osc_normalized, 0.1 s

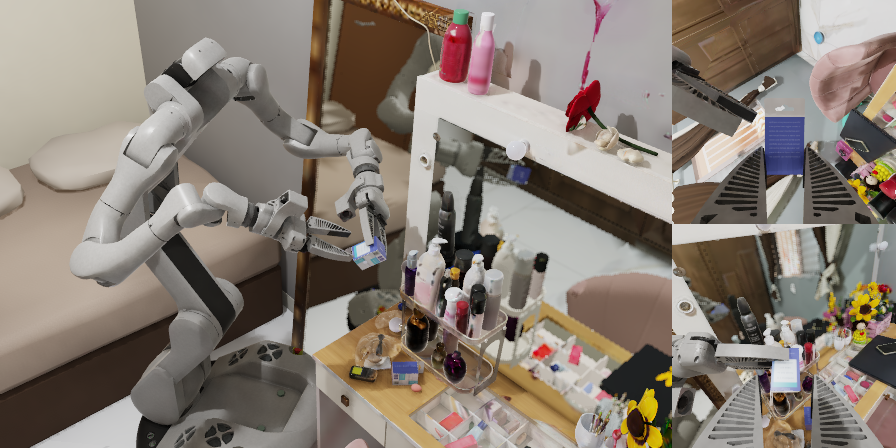R 453 -156 571, 77 45 -45, 40 -89 -20, 67. L 516 -112 551, 39 -90 -21, 42 38 -83, 51. Camera 904 -1463 1579, -28 78 -56, 94 34 0

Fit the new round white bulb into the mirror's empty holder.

[0.000, 0.000, 0.000, 0.000, 0.000, 0.000, -0.14, 0.000, 0.000, 0.000, 0.000, 0.000, 0.000, 0.18]
